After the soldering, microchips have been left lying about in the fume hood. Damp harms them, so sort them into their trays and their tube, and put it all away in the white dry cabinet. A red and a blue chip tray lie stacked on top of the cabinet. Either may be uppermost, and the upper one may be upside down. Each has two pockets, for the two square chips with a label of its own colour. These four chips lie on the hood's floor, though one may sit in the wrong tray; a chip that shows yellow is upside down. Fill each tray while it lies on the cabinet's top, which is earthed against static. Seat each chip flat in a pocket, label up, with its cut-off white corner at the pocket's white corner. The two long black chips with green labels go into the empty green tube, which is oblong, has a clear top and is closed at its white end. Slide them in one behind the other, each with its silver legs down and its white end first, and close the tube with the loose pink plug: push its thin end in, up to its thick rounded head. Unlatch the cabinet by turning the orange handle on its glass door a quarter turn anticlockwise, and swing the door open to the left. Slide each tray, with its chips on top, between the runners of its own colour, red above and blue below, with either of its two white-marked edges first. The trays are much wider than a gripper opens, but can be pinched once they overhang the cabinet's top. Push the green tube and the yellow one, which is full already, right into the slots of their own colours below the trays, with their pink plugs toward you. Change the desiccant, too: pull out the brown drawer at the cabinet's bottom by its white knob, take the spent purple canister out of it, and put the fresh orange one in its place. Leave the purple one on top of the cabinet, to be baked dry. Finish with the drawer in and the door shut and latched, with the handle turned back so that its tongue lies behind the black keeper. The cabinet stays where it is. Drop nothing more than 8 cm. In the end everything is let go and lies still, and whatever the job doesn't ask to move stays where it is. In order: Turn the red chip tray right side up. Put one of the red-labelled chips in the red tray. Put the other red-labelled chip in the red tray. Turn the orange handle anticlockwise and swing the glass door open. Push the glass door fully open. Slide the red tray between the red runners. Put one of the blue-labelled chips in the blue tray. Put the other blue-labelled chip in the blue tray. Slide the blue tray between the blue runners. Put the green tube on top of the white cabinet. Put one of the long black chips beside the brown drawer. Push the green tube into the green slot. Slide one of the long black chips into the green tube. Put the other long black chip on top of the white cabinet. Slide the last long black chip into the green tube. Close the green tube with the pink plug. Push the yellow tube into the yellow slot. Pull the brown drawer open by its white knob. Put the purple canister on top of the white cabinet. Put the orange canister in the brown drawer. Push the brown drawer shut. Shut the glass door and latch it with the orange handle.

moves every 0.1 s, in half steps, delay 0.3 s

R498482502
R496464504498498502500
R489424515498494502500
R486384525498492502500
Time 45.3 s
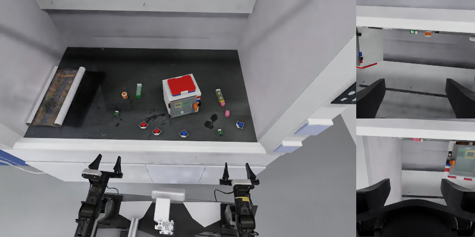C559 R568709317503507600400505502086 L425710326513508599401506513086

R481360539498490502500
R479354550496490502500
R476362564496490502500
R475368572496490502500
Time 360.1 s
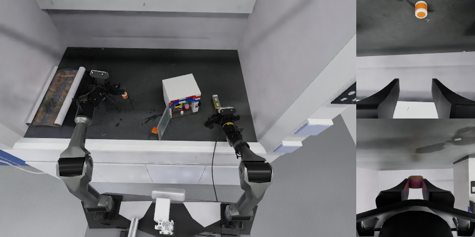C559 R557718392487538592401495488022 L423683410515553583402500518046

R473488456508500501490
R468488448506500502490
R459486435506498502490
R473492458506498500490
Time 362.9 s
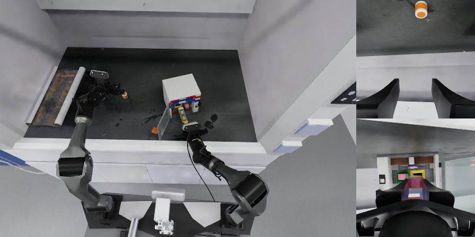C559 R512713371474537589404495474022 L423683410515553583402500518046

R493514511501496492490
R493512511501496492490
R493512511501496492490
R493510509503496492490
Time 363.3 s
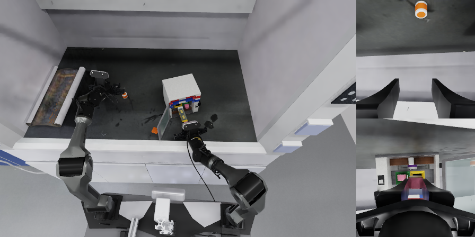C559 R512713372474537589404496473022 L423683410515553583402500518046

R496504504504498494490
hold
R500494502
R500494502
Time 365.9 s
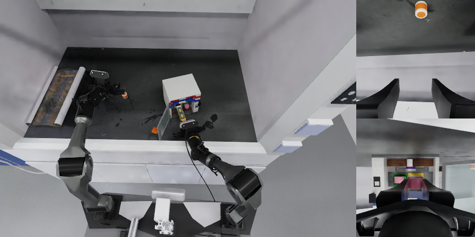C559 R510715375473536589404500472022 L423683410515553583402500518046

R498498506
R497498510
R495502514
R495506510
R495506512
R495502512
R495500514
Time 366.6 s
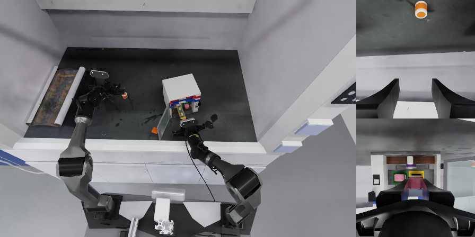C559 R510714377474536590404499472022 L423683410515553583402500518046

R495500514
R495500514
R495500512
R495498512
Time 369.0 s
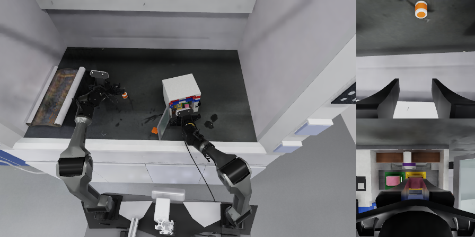C559 R505714391473536589404500472022 L423683410515553583402500518046

R495488512
R497488512
R497488510
R497488508
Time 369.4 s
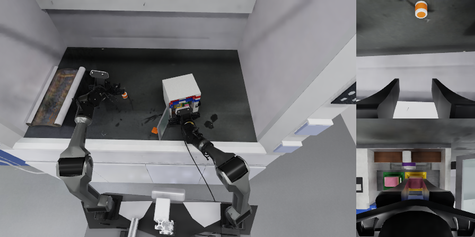C559 R505715394473536590404500472022 L423683410515553583402500518046

R497488508
R496488506
R496488506
R496488506
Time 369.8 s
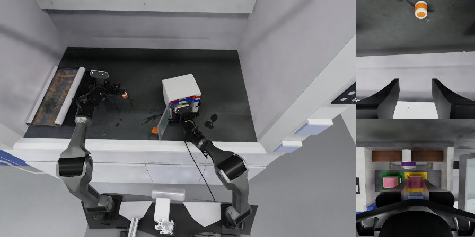C559 R504715396473536590404500472022 L423683410515553583402500518046

R498488506
R498488506
R500500500
hold
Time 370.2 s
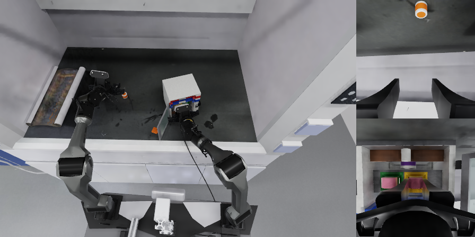C559 R504715397474536590404500472022 L423683410515553583402500518046

R502498498
R502498496
R502498496
R502498496
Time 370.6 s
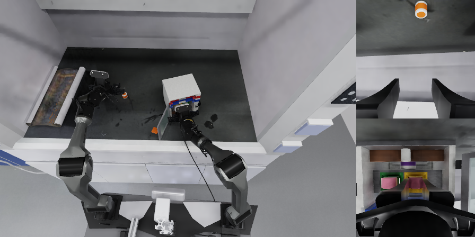C559 R504715397473535590404499472022 L423683410515553583402500518046

R502498496500500498514
R502498496500500498508
R502498496500500498505
R502500494
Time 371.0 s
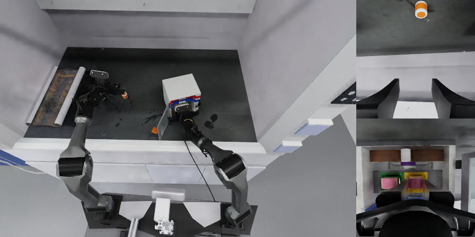C559 R504715397473535590404499472023 L423683410515553583402500518046

R500500494
R500500494
R500500494
R501500486
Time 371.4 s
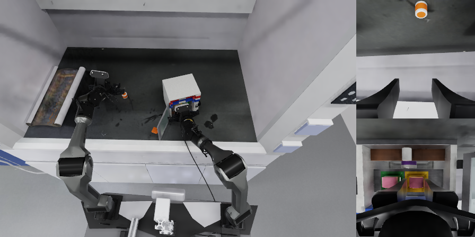C559 R504714397474535590404500472029 L423683410515553583402500518046

R502502476
R507504461
R511504453
R511500455
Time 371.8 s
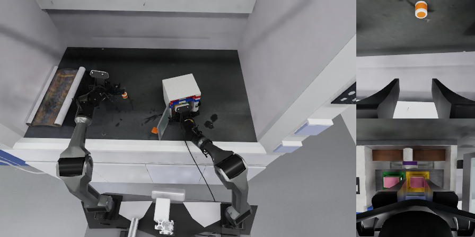C559 R505715396474536590404500472029 L423683410515553583402500518046

R514504469496502496500
R515508481494502494500
R515514487491502493500
R509520489490500495500
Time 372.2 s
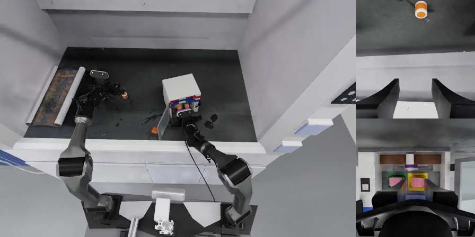C559 R507715389474537589404500472029 L423683410515553583402500518046

R508524495486498495500
R506524504484498495500
R507524508482498495500
R503516510486498497500
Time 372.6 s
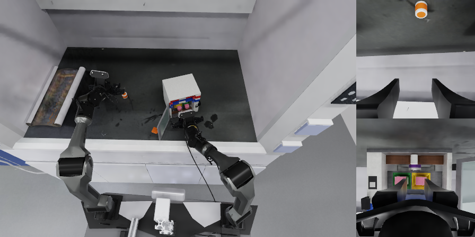C559 R510715387477540589403501474029 L423683410515553583402500518046

R497514508488494499500
R490518507488492499500
R488518503490492501500
R486518501492494501500
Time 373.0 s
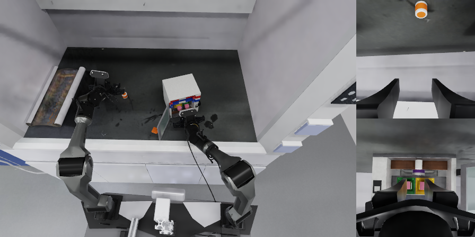C559 R512716388478546586403502475029 L423683410515553583402500518046

R486520501492494501500
R486518501492494501500
R486518501492494501500
R486520499492494501500
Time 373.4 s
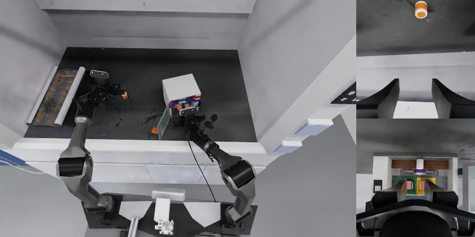C559 R512716389478547585403502474029 L423683410515553583402500518046

R490518499494496502500
R494510498
R496504500
hold
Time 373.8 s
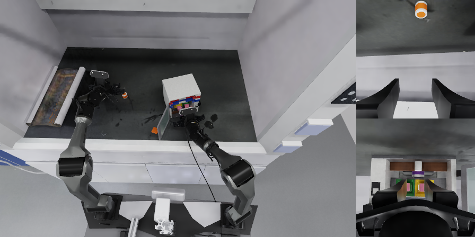C559 R511718389477549584404501472029 L423683410515553583402500518046

hold
hold
hold
R498504506
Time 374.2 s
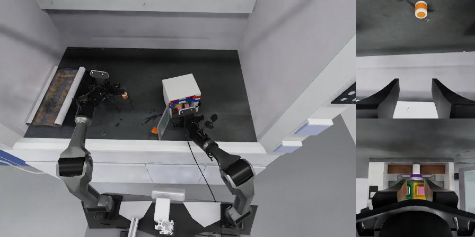C559 R510718389476550583404500472029 L423683410515553583402500518046

R495508512
R493516520500498500500
R492520525
R495516520
R495512518
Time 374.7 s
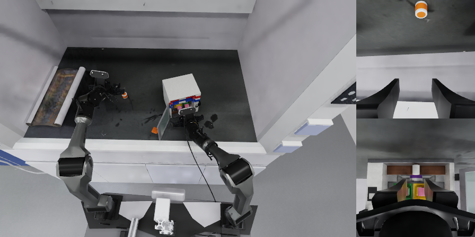C559 R510720390476550583404500472029 L423683410515553583402500518046

R497508516
R497506516
R497504516
R499502512
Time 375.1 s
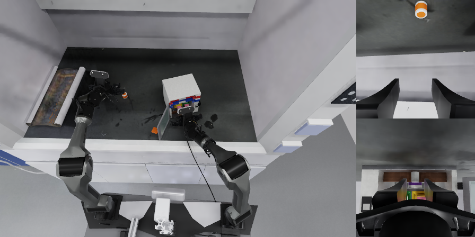C559 R508724393475551582405500470029 L423683410515553583402500518046

R501500512
R501500514
R501496510
R502494506
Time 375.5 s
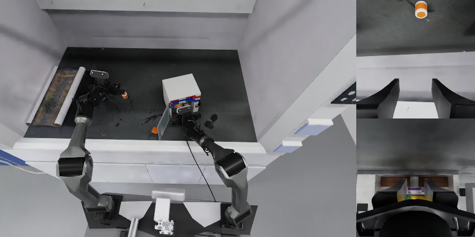C559 R508726395474551582405500470029 L423683410515553583402500518046

R504490504
R504488504
R504490504
R504490502
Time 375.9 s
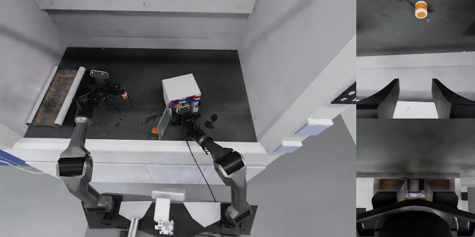C559 R507727396474551582405500470029 L423683410515553583402500518046

R502490502
R502490502
R504492502
R502492502
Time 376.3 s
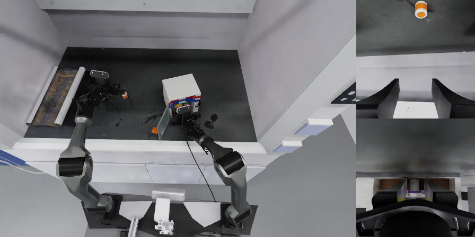C559 R507727396474551582405500470029 L423683410515553583402500518046

R502492502
R502494500
R500496500
R500496500
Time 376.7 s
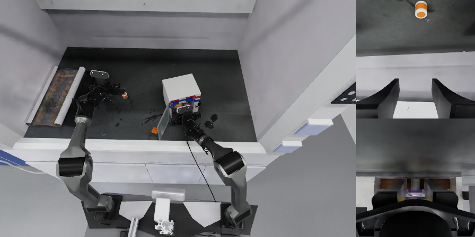C559 R508726396475551582404500471029 L423683410515553583402500518046

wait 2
R500498500502500502495
R500498500502500502495
R500500500500500500490
R500502498500500498490
R500504498500500498490
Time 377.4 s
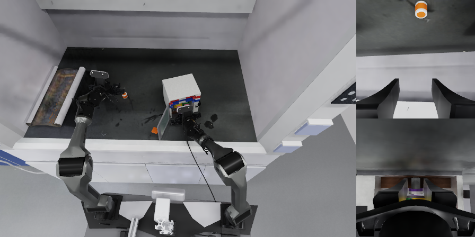C559 R508726397475550583404500471025 L423683410515553583402500518046

R500502498500500500492
R500502498500500500493
R500502498500500500495
R500502498500500500495
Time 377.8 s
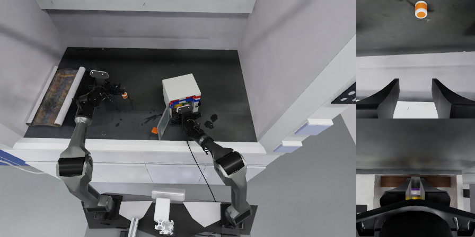C559 R508726397475550583404500471014 L423683410515553583402500518046

R500502498500500500505
hold
hold
hold
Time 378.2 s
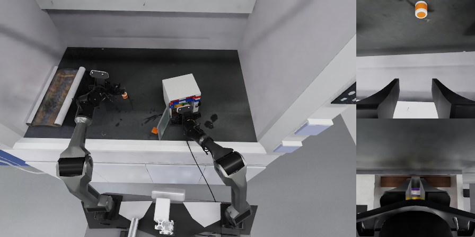C559 R508726397475550583404500471014 L423683410515553583402500518046

R503502492
R505502484
R510504467
R513504455
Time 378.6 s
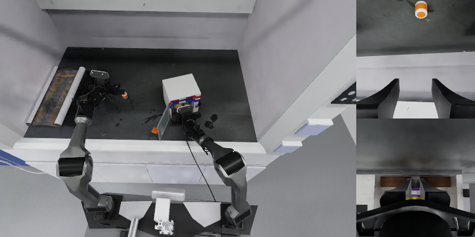C559 R508726396475550583404500471014 L423683410515553583402500518046

R516506445
R516506441
R516508443
R515508449
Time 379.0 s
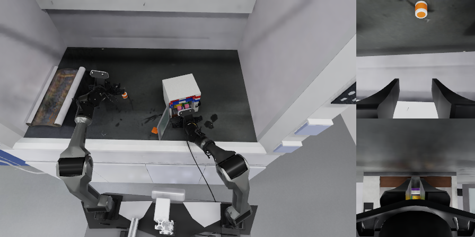C559 R510726389475550583404500471014 L423683410515553583402500518046

R511508459
R510508467
R506508476
R505506480
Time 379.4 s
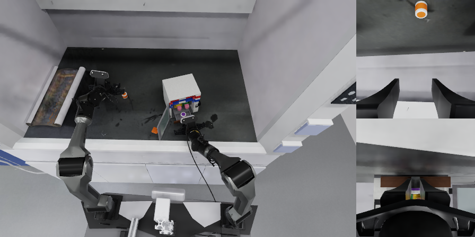C559 R513726380475550583404500471014 L423683410515553583402500518046

R505506484
R505508484
R503506490
R503506490
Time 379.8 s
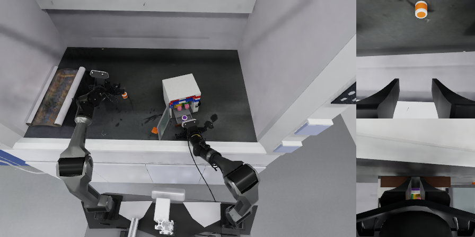C559 R514726376475550583404500471014 L423683410515553583402500518046

R503504490
R502504494
R500504498
R500504502
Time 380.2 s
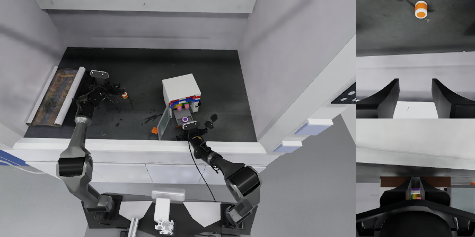C559 R515726373475550583404500471014 L423683410515553583402500518046

R500504502
R498504504
R498504504
R498504504
R500504504
R500504504
R500502504
R500502504
hold
R500502502498500500514
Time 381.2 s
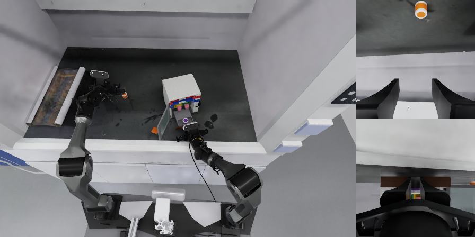C559 R515726372475550583404500471014 L423683410515553583402500518046

R500502502498500500514
R500502500498500500508
R500504498
R500506498
